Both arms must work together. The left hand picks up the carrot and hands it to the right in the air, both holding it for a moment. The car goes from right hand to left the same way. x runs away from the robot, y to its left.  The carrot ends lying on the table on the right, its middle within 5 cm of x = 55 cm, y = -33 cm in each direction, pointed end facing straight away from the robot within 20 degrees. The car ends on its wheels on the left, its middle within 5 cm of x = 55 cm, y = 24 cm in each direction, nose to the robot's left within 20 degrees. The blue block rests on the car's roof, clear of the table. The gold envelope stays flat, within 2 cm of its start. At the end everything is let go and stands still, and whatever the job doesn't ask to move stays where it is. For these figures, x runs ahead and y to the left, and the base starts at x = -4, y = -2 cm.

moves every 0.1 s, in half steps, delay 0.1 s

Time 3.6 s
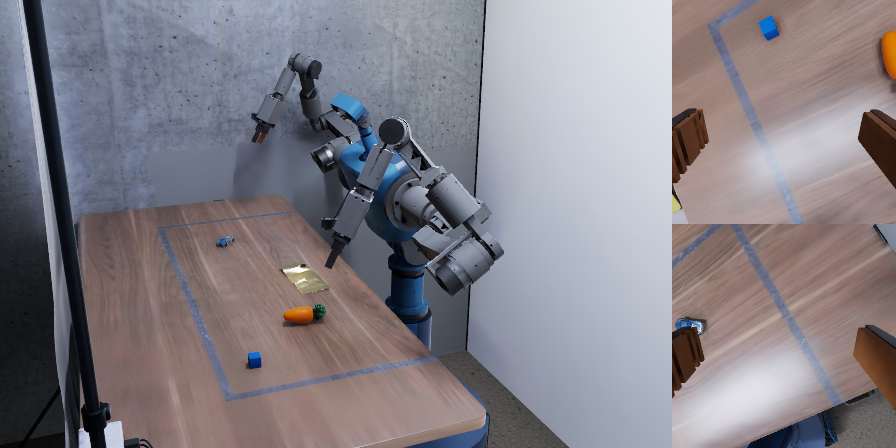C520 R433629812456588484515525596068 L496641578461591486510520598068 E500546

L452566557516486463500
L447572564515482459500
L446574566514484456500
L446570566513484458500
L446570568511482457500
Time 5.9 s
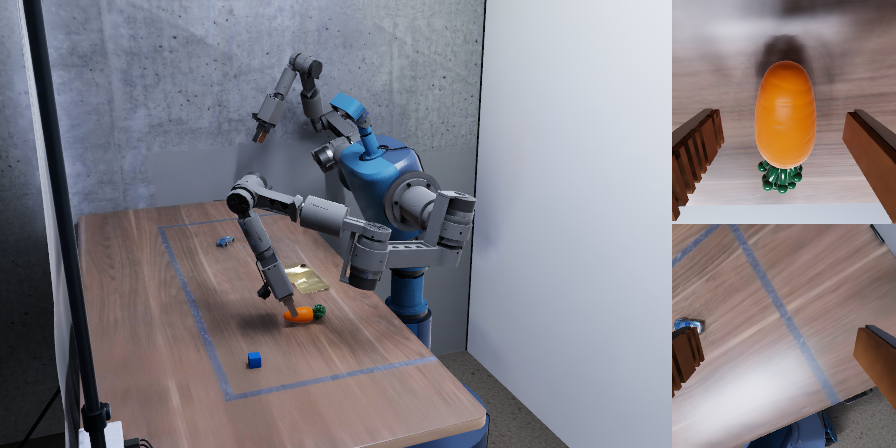C520 R434629813455588484515525596068 L474686610536593510474500596054 E500546

L509526503
L506516502500498500460
L503508499500498500460
L503504499500500500469
L502502501500500500470
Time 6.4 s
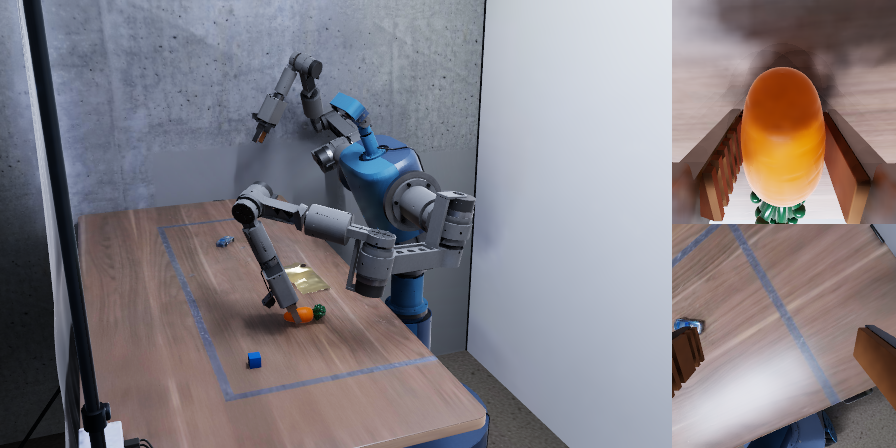C520 R434629813455588484515525596068 L476691611536593510473500596031 E500546

L500502500500500500471
L500502500500500500471
hold
R503504486499504497500 L500498500
R506508472496508494500 L500496500
R511516440491516488500 L499474502
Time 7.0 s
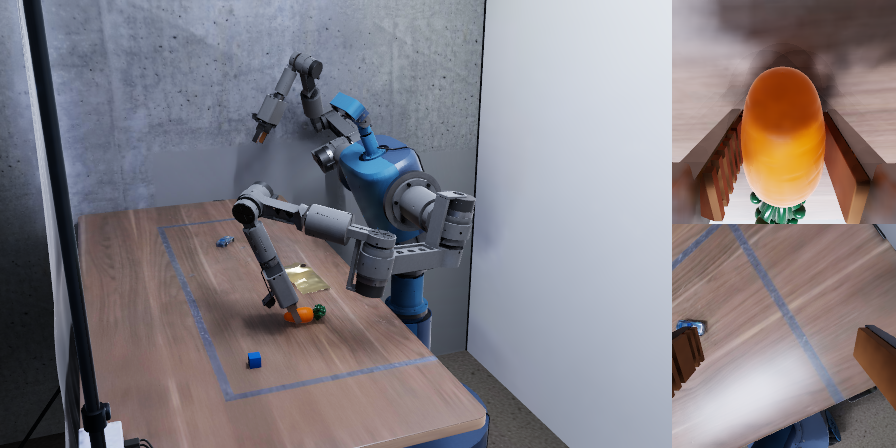C520 R434630811456588484518526595068 L476691611536593510473500596031 E500546

R516524412488522485500 L499454502
R520530397489524483500 L495442521497490501490
R520532388488528481500 L487436542497478503490
R521532387488530481500 L481456572496466505490
R521532387490530481500 L476478593495456507490
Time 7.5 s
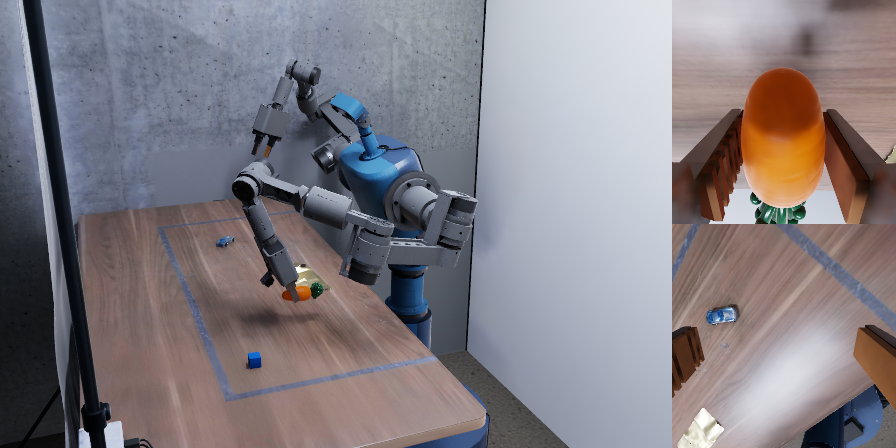C520 R438636786465592483546533583068 L474678618533594513460501592031 E500545

R521532387490528480500 L472490603495452507490
R521532387490528480500 L471496606495448507490
R521532387492530480500 L472496609498446506490
R523532387492530480500 L472496609501446504490
R523534387494530481500 L472496609503448503490
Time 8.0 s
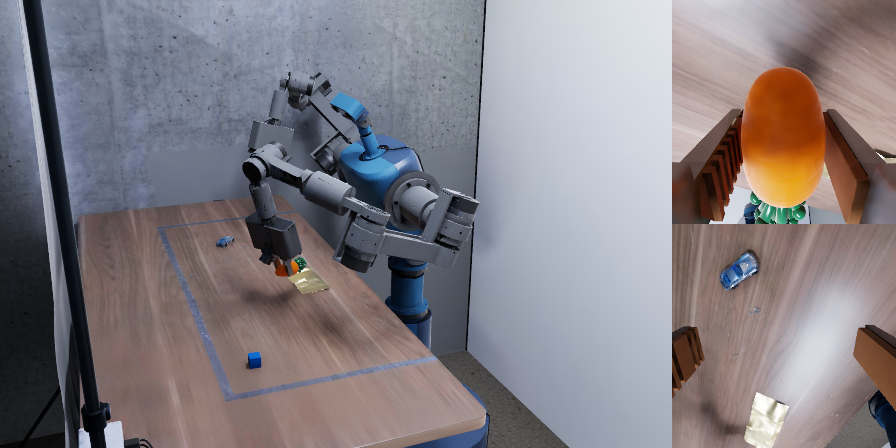C520 R444644755478596481574529561068 L467675646518596522420501560031 E500545

R524534385495530479500 L473496607506448502490
R524532385495530479500 L473498607506448500490
R523532387497530480500 L470498608506448500490
R524534385498530480500 L474498599507454498490
R524534385497530480500 L479496590507460498490
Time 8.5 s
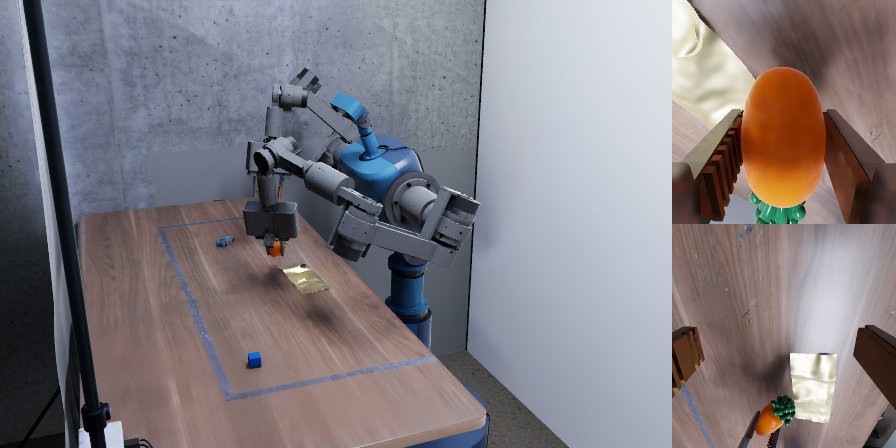C520 R450653724491598481593515533068 L459674675503594533401499512031 E500545

R523534394498528480500 L484498562507472498490
R522530402500528483500 L491500537504484499490
R518520432500518487500 L497500516500492500490
R512514460501508492500
R507508481
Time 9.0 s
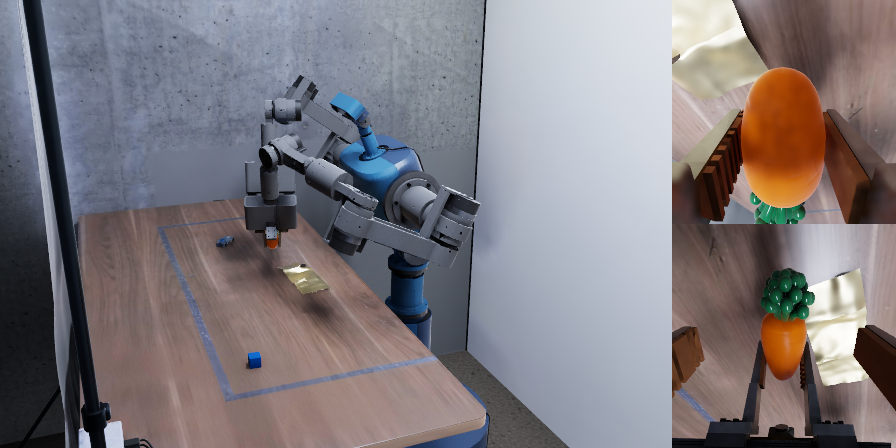C520 R454659699501598479600501510068 L456674688497593537400500492031 E500545

R501502496
hold
hold
hold
R501508498500500500484
R501514496500502500484
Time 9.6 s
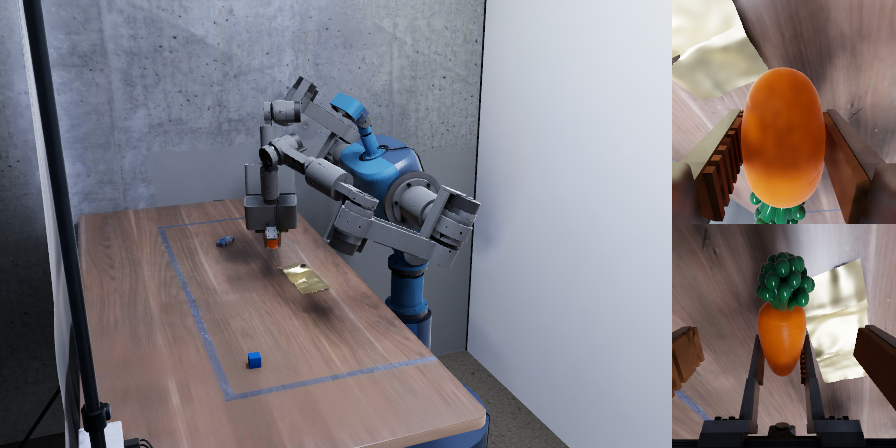C520 R455660698502598480600500509063 L456674688497593537400500492031 E500545

R501530492500502500495
R500544489
R502548488
R502548488
R501538492499500502500
